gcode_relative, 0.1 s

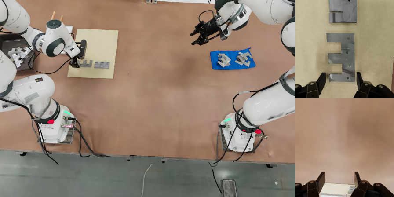R 479 -255 171, -1 62 -78, -100 -7 -3, 63. L 374 473 18, 2 0 -100, -100 0 -2, 64. Camera -285 1 1067, 37 0 -93, 4 -100 2

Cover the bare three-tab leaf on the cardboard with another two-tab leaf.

T1 G91 G1 X-1.2 Y-12.6 Z-2.0 A-1.6 B-0.6 C0.9 S63.3
T2 G91 G1 X0.2 Y-0.6 Z13.5 A-0.2 B0.3 C2.9 S63.2
